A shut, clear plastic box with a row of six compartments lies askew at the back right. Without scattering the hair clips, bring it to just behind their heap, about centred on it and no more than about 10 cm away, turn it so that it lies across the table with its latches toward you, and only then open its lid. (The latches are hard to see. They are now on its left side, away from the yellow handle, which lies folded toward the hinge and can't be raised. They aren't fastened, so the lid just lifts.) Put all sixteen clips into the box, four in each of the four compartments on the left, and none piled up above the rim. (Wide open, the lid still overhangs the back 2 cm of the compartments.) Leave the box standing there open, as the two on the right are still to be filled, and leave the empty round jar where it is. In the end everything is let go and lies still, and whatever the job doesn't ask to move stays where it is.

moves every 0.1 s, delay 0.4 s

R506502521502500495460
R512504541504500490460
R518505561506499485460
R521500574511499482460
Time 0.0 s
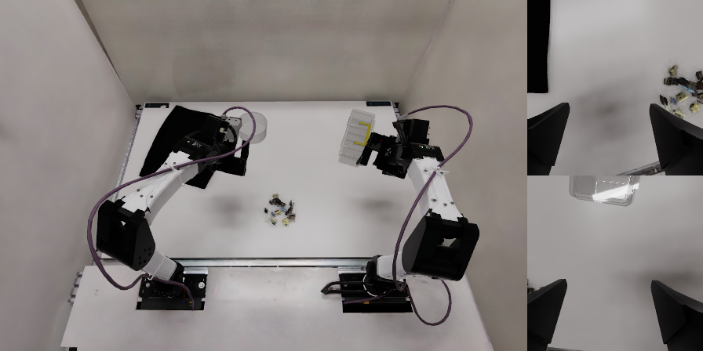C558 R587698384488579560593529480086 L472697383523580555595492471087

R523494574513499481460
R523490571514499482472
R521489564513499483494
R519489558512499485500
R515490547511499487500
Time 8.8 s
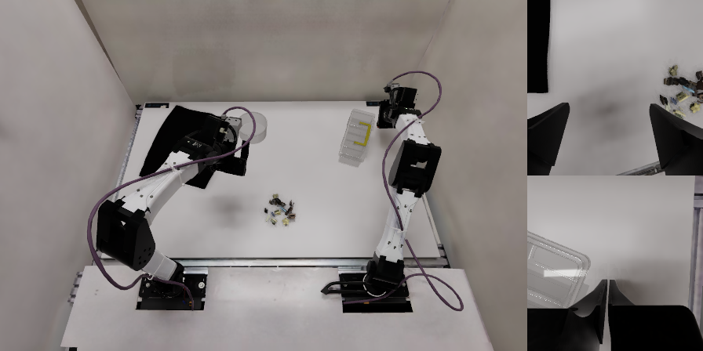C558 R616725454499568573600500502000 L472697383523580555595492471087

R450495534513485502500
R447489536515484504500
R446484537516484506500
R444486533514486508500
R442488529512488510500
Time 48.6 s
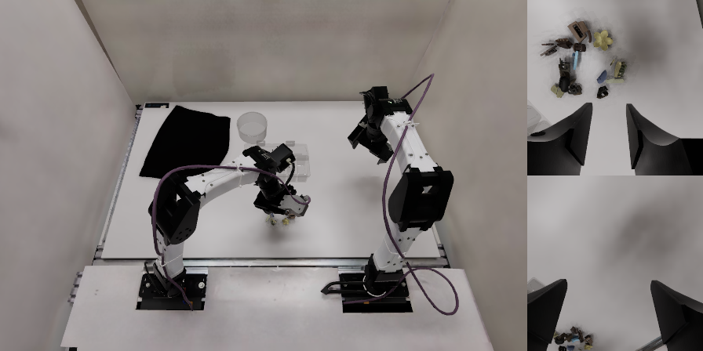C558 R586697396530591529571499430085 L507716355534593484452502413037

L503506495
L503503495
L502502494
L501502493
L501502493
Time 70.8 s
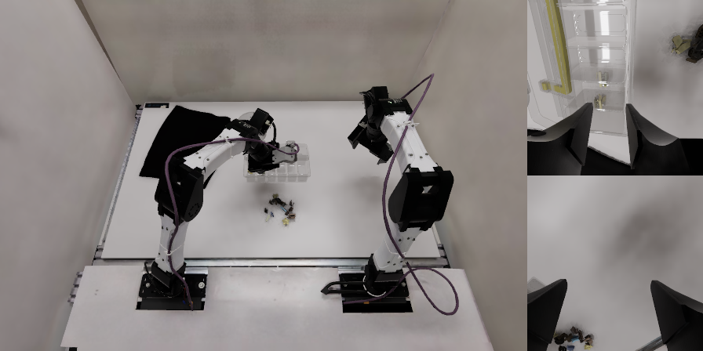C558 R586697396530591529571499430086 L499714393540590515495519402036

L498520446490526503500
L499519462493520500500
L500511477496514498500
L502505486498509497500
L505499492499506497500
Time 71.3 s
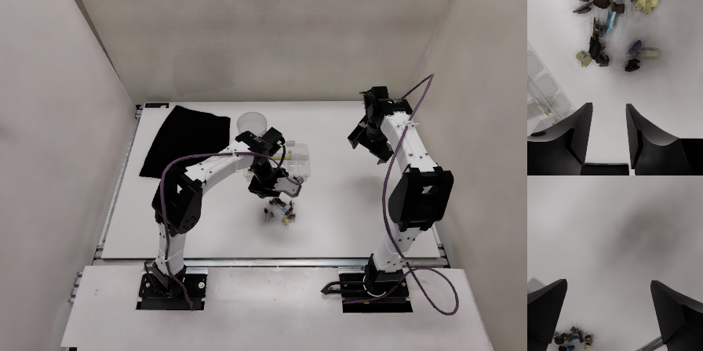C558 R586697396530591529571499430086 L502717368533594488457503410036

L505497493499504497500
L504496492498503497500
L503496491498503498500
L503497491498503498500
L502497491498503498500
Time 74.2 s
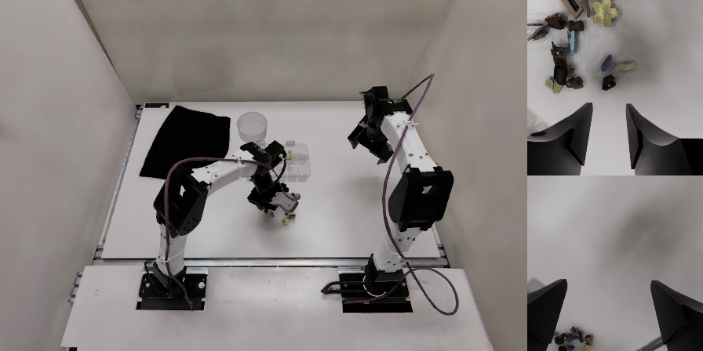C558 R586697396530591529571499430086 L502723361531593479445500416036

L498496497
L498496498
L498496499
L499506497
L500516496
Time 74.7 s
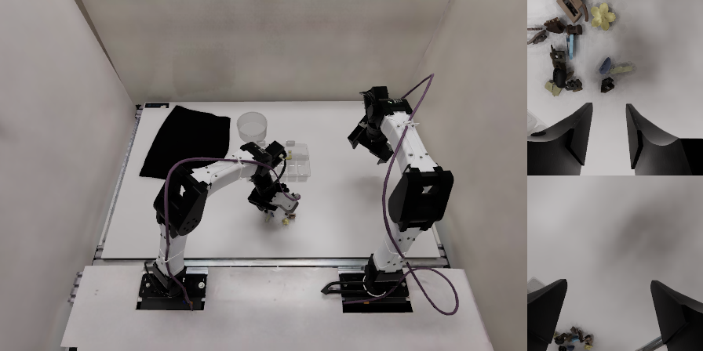C558 R586697396530591529571499430086 L503723361531592478445499417036

L500525496
L502528500
L505523504
L506519506502500498500
L505518506
L504519504
L502522502
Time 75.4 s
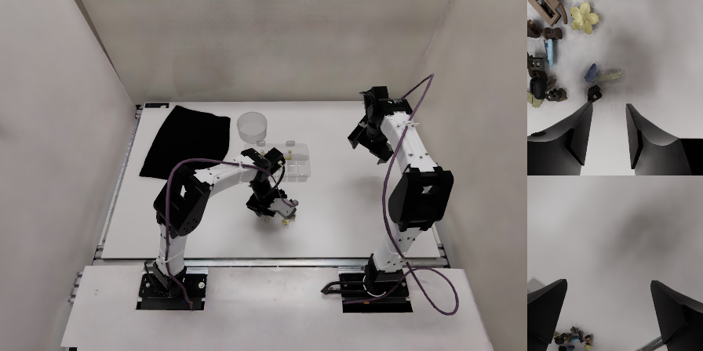C558 R586697396530591529571499430086 L501729358530592476444497417036

L501523502
L501520502
L501516502
L501513501
L500512501
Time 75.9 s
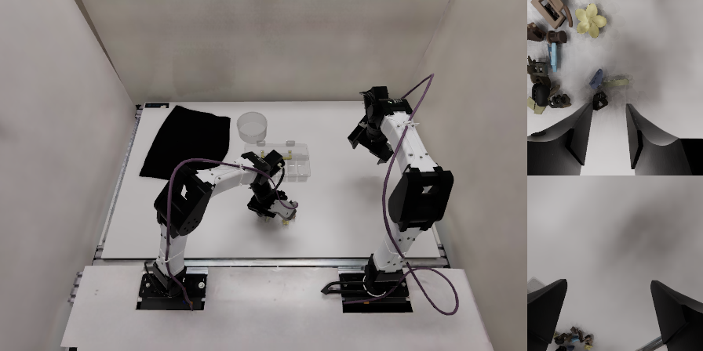C558 R586697396530591529571499430086 L502732359532592478444500417036

L499511500499500501494
L500509500500500501494
L500508500500500501488
L499508500500499501488
L499508501500499501488
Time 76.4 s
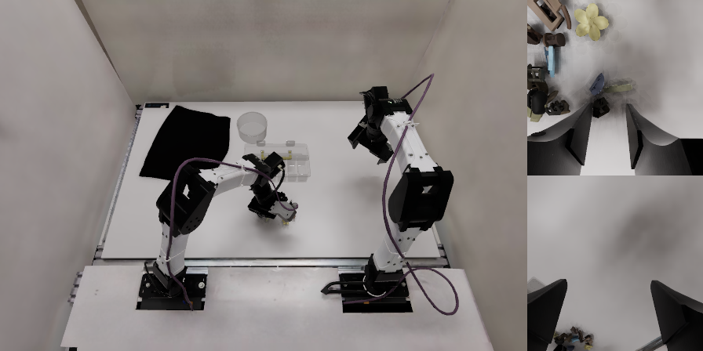C558 R586697396530591529571499430086 L502734359532592478444500417036

L499508501500500502488
L499508501500500501488
L499508501500499501494
L499508501500499502494
L499491501501498501494
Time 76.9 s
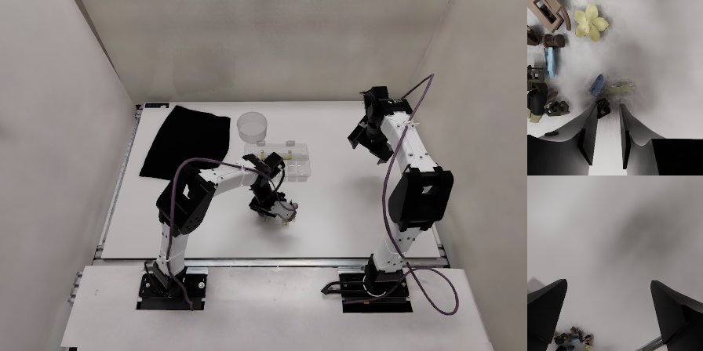C558 R586697396530591529571499430086 L502734359532592478444500417023

L499474501501496501504
L499457502502495501500
L501440503503494500500
L502427510506488498500
L500424514507482498500
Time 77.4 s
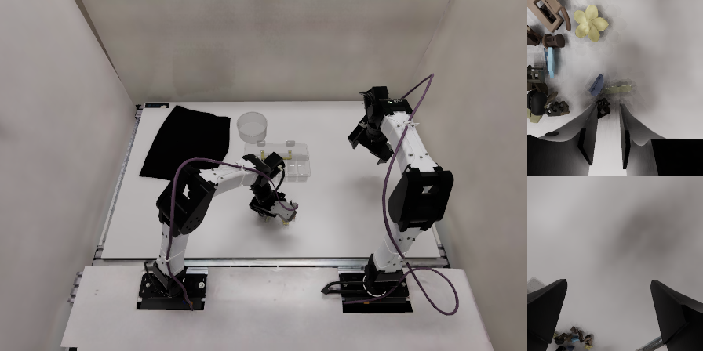C558 R586697396530591529571499430086 L502734359532592478444499417023

L498441524507478499500
L496458535507475500500
L495475536506477501500
L494487543505477501500
L495495549505477501500
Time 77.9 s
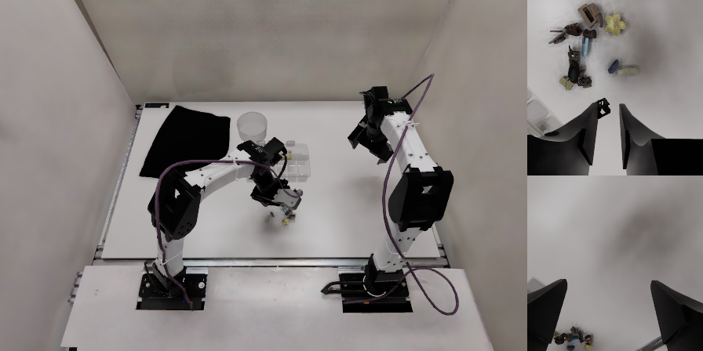C558 R586697396530591529571499430086 L505715362538591485451506413023

L498501556506477501500
L500503561507476500500
L503501563509477499500
L504498565510477498500
L502496551509481498500
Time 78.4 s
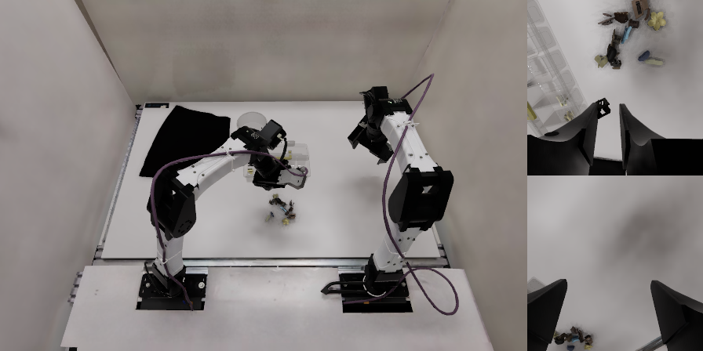C558 R586697396530591529571499430086 L506706372542591498470511405023

L501502542508485498500
L499509535506487499500
L500515531506490499500
L499520529505491500500
L498523526505493500500
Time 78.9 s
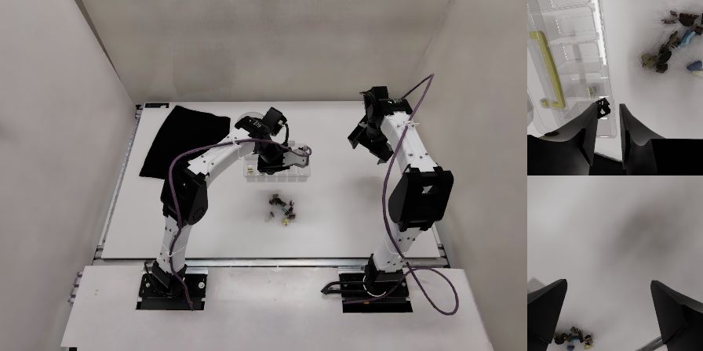C558 R586697396530591529571499430086 L508708388542590510488516402023

L496526522504493500500
L495524519503494500500
L495523519503494501500
L497519519504494500500
L497518518504494500500
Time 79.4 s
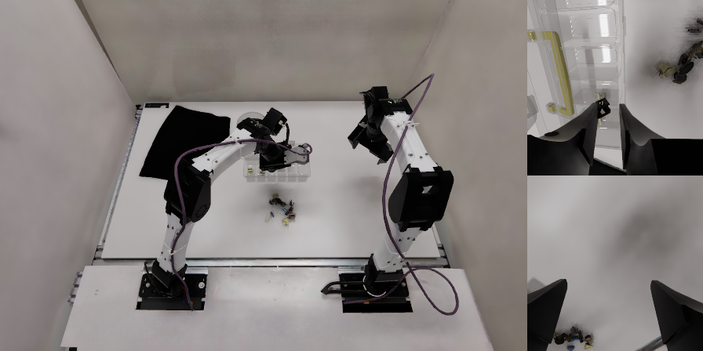C558 R586697396530591529571499430086 L509712393542589515494519402023

L496518517503494501500
L496517517503494501500
L496516517503495501500
L495515516503494501500
L495515515503494501500
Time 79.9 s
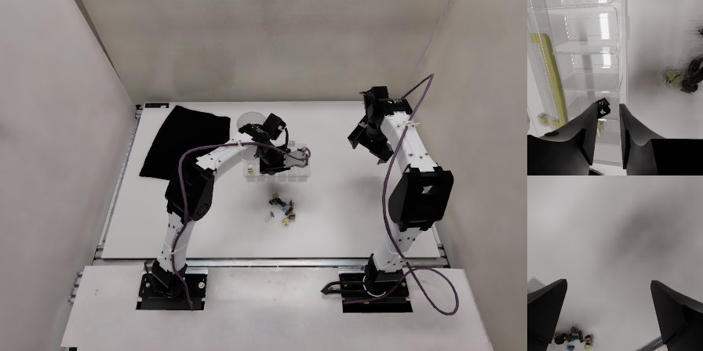C558 R586697396530591529571499430086 L509720394542589515495519402023

L494513515503494501500
L494511514502495501500
L494509514502495501500
L494507514502495501500
L494506513503495501500
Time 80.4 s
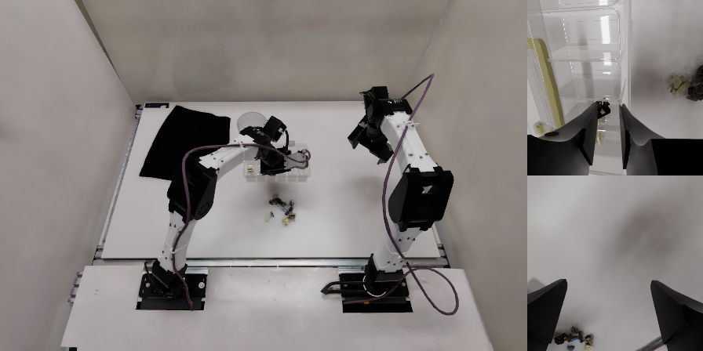C558 R586697396530591529571499430086 L509723395543589516495520402023

L494506513503495501500
L494505513503495501500
L494505513502495501500
L494505513502495501500
L494505513502495501500
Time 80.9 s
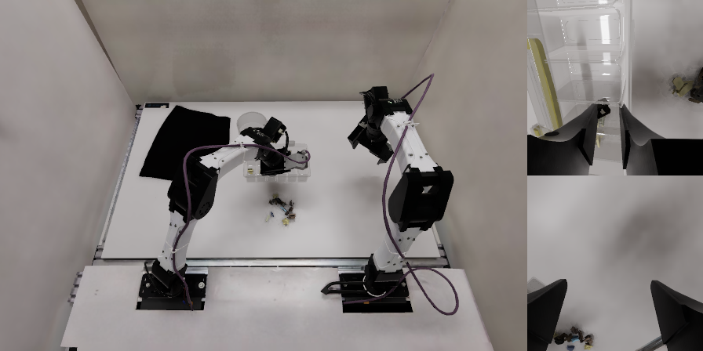C558 R586697396530591529571499430086 L509724396542589516495519402023

L494505513502495501500
L494505513502495501500
L495504512503495501500
L497501509503496501500
L500498506502498500500
L500498503
L500498502
L500498502
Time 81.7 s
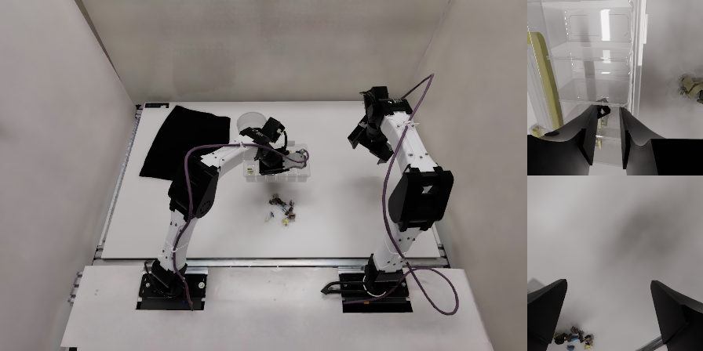C558 R586697396530591529571499430086 L508726397541590517497520402023

L500498502
L500498502
L500498502
L500498502
L500498502
L500498502
L500498502
L500498502501499500514
L501499502501499500506
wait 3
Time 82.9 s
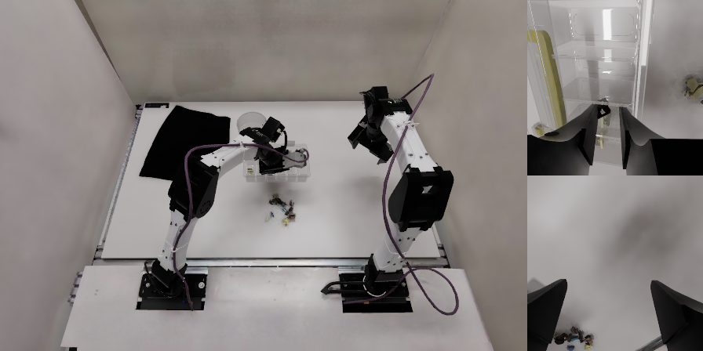C558 R586697396530591529571499430086 L508726398541589518499521402023

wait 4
L502482495
L503464491
L504450484500500500508
L502441477499499500508
L499452456494495500507
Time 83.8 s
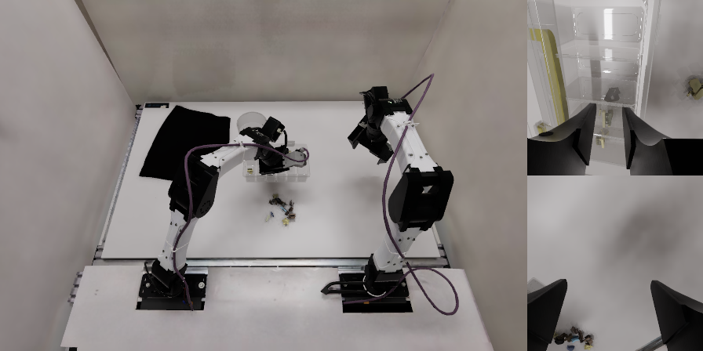C558 R586697396530591529571499430086 L508726399540589520500521402029

L497463438489490500500
L494479425484486501500
L491497420480483502500
L490517432481485502500
L489530446484487502500
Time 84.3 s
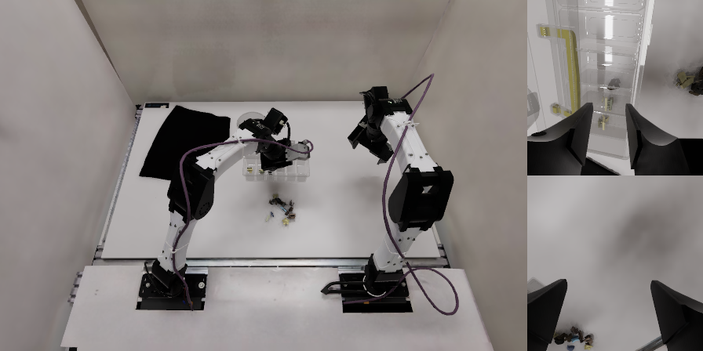C558 R586697396530591529571499430086 L509714396540589521504521402036

L492528464490490501500
L499520478495493498500
L504507488499497496500
L505501492501499496500
L504498492501501497500
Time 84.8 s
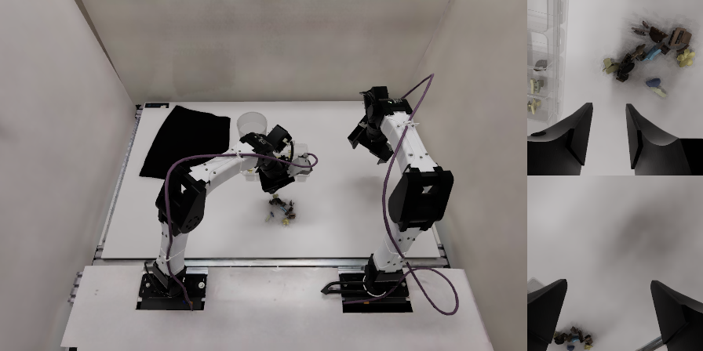C558 R586697396530591529571499430086 L506717374534593509520502402036

L503497491
L501496490
L500497489
L500497488
L500497488
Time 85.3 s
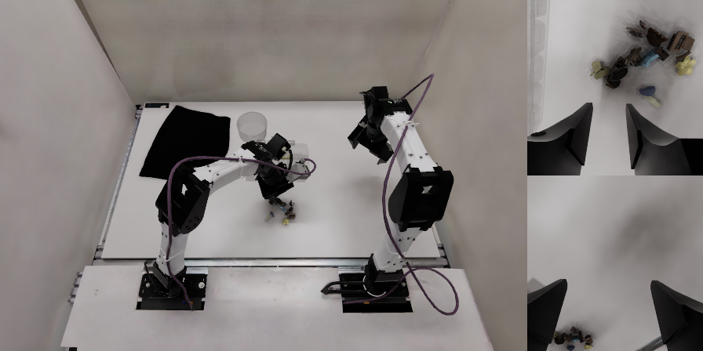C558 R586697396530591529571499430086 L506723373535593509525500403036

L499497488
L499497488
L499497488
L499497488
L499497488
L499497488
L500496489
L501493493
L501493496
L500496497
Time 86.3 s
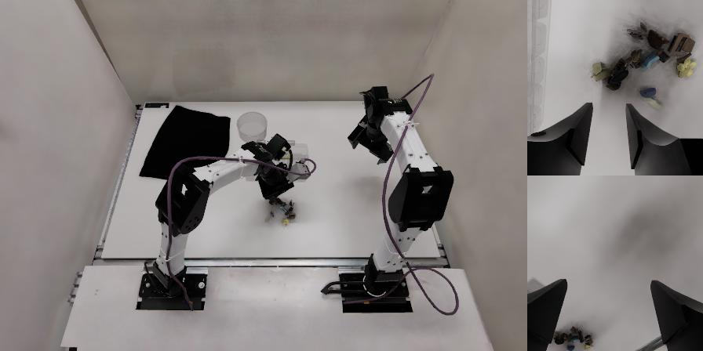C558 R586697396530591529571499430086 L506724372535593509525500403036

L500498497
L500499497
L500499497
L500498498
L500498498
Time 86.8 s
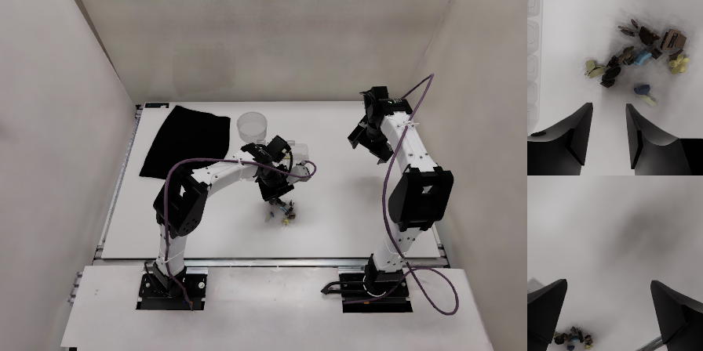C558 R586697396530591529571499430086 L507722371535593509524500403036

L501498498
L500498498
L501498498
L500498498
L501498498
L500498498
L500508498
L500518497
L500526498
L502529500
L505524503
L506521503
L505520503
L503522501
L502524499
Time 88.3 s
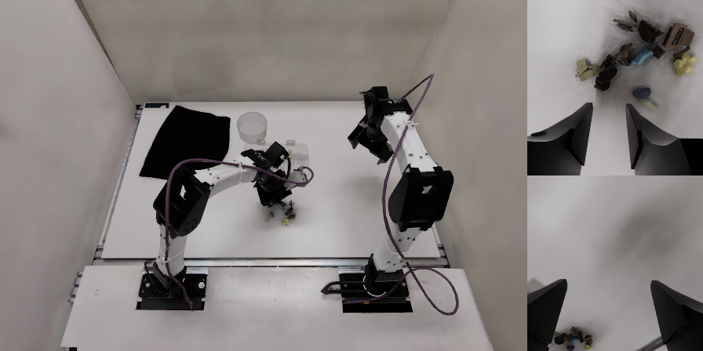C558 R586697396530591529571499430086 L505729369535593509524500403036

L501526498
L501523498
L501519498
L501516499
L501515498
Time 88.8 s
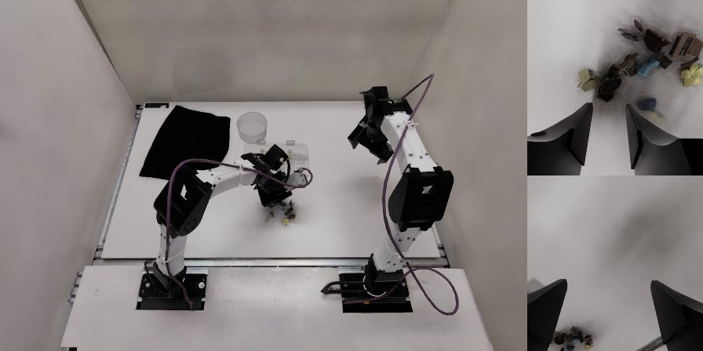C558 R586697396530591529571499430086 L506731370537592511524502403036

L500513497497500501494
L500510498498500501494
L499510498498500501488
L499510498498500501488
L498510498498500501488
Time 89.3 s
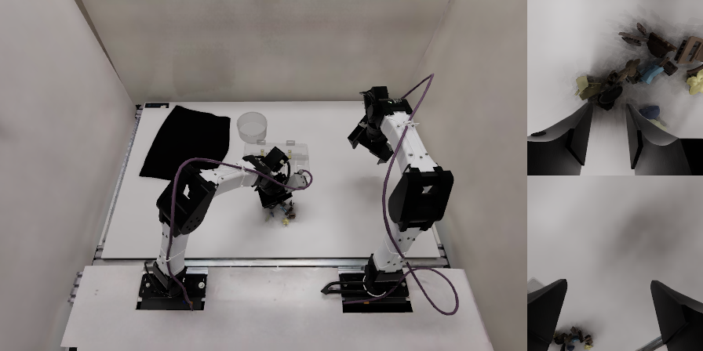C558 R586697396530591529571499430086 L507734370537592511524501403036

L498510498498500502488
L497510498498500502489
L497510498498500502490
L497510498498500502494
L497510498498500502494
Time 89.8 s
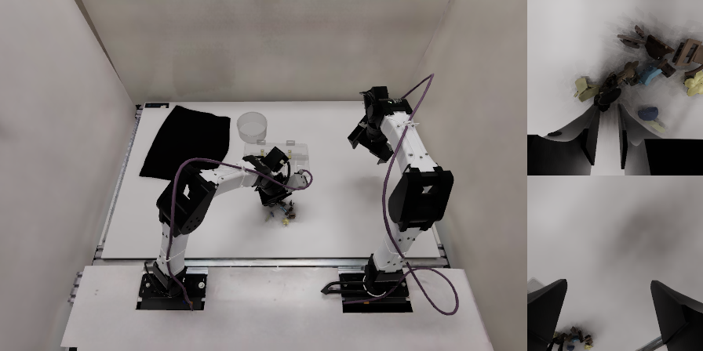C558 R586697396530591529571499430086 L507734370538592510524501403019

L497492498499501502494
L497475498499501502504
L497457498500502502500
L499440499501502501500
L503425506506505500500
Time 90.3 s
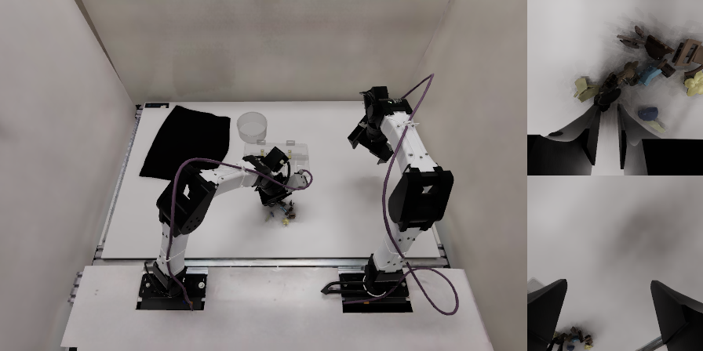C558 R586697396530591529571499430086 L507734370538592510524501403019

L503416509509508499500
L506430521511511500500
L506449529513513501500
L504469534512513503500
L503490539510512505500
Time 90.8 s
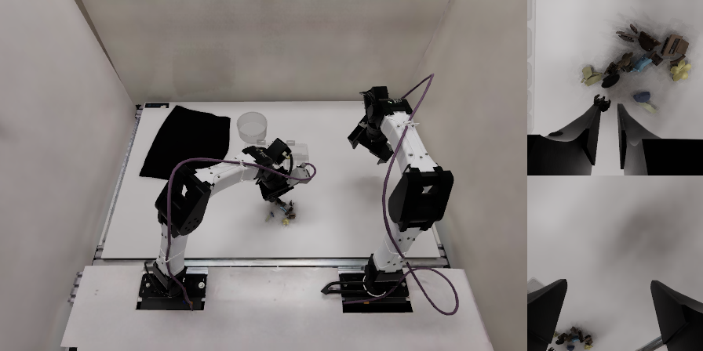C558 R586697396530591529571499430086 L508723371537592509523500403019

L504502543508511506500
L503502548509510506500
L500503545509508504500
L498505538508506503500
L494511525505504503500
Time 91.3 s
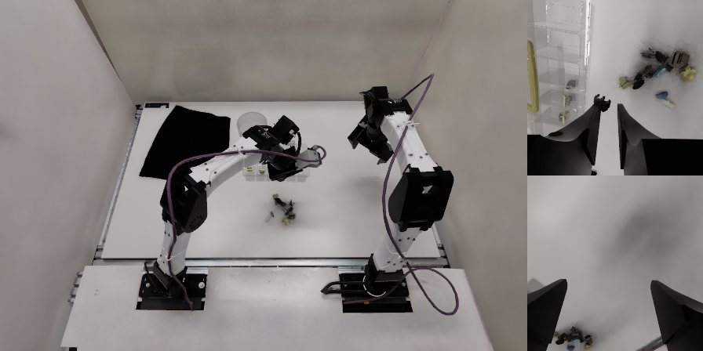C558 R586697396530591529571499430086 L516707381543589516510513401019

L495513520504502502500
L497515518504502501500
L497517517505501500500
L496516515504501500500
L495518513503500501500
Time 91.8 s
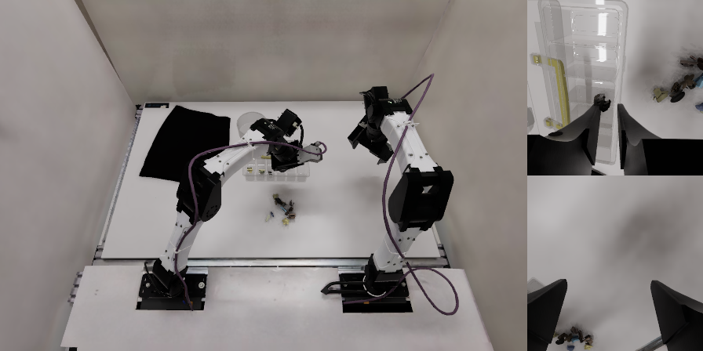C558 R586697396530591529571499430086 L517713393540590517502518402019

L497513515503500500500
L497512514504500500500
L496512513503500501500
L495513512
L494516509
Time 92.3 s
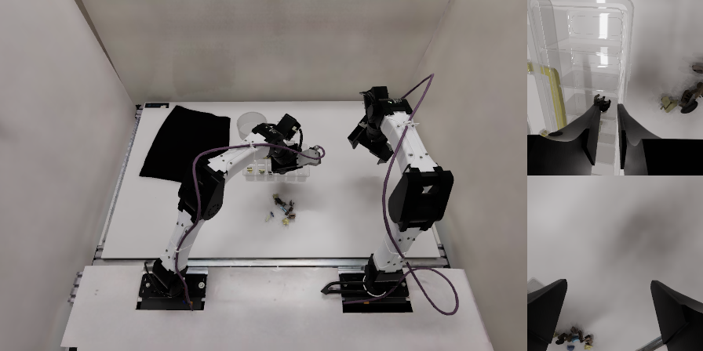C558 R586697396530591529571499430086 L518719395541590518501519402019

L494519509
L494522509
L492522507500500503500
L491521505499500504500
L491521504499500504500
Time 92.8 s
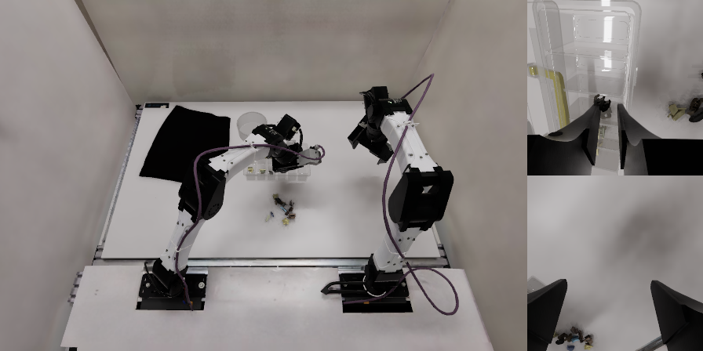C558 R586697396530591529571499430086 L519720397543588520502522402019

L491520502498501505500
L492511504500501503500
L494502506
L495500506
L494500505
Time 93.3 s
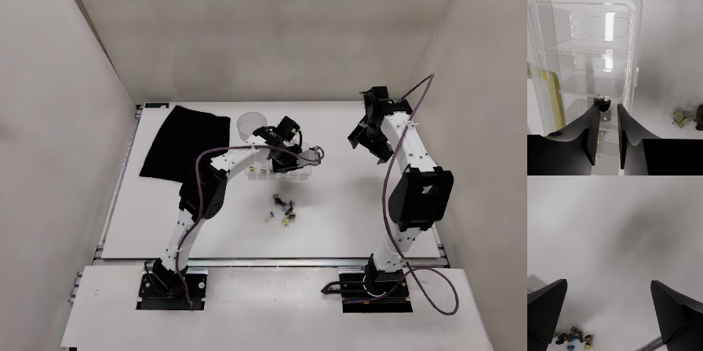C558 R586697396530591529571499430086 L519724398542588520502521402019

L494499505
L494499505
L494499505
L494499505
L494499505
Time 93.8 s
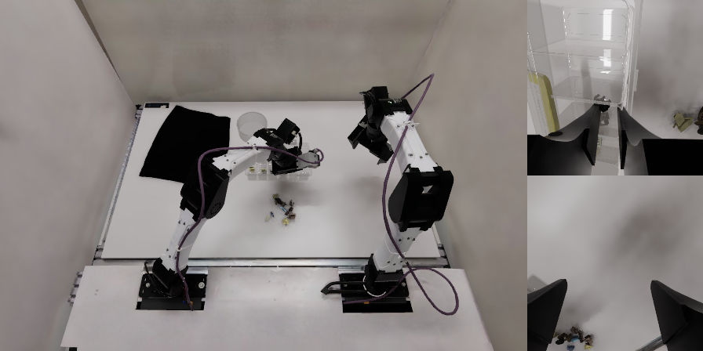C558 R586697396530591529571499430086 L519726398542589519501521402019

L494499505
L494499505
L494499505
L495499504
L496499503
L497499502
L497499502
L497499501
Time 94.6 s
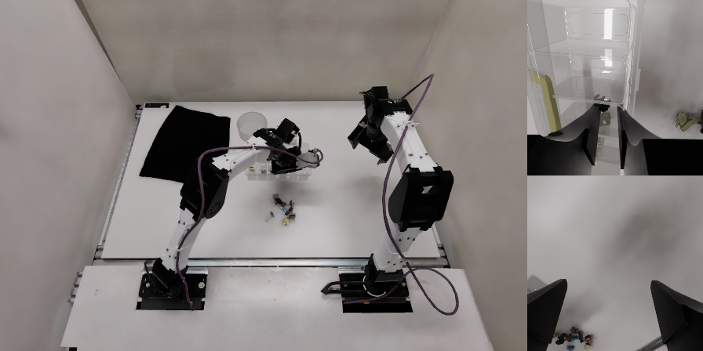C558 R586697396530591529571499430086 L518726398542589520500521402019

L497499501
L498499501
L498499501
L498499501
L498499501500499501514
L498499501500499501506
L498499501
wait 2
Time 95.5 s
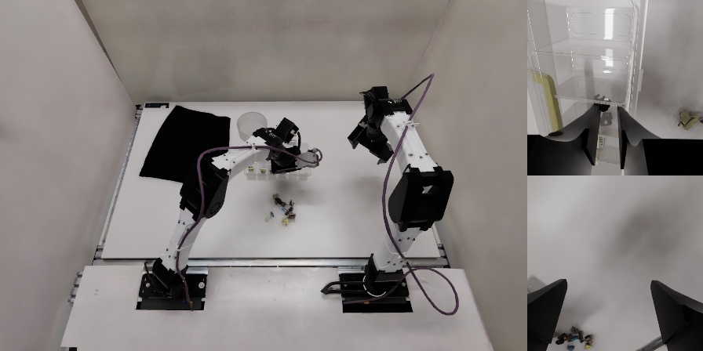C558 R586697396530591529571499430086 L518726399541589520500522402019

hold
hold
hold
hold
L502480496
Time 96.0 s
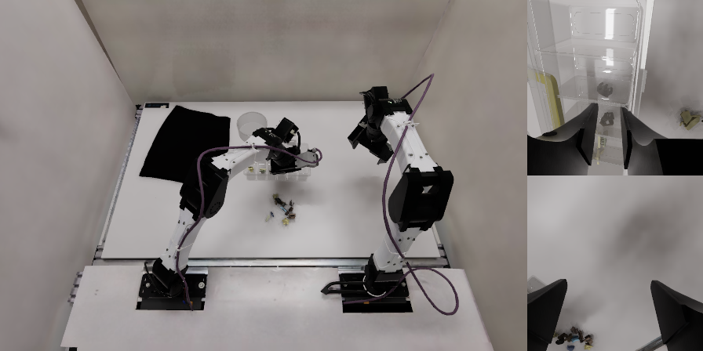C558 R586697396530591529571499430086 L518726399541589520500522402025

L504461493
L505447485500498499507
L505441477499496498507
L494458456495487498506
L488469438493480497500
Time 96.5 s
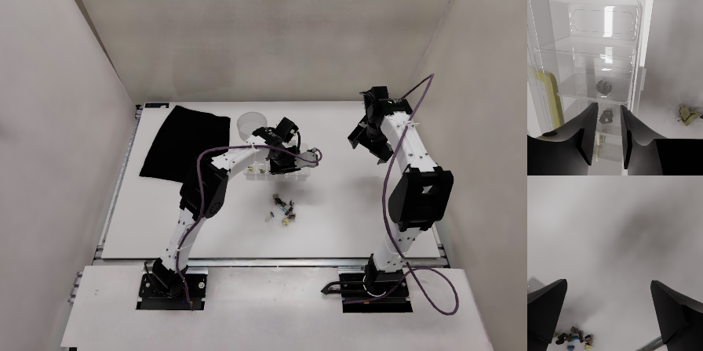C558 R586697396530591529571499430086 L517724399539590520500521402025

L484477426492474496500
L485481428493471494500
L488488436494468492500
L487496439494465492500
L490508447494467492500
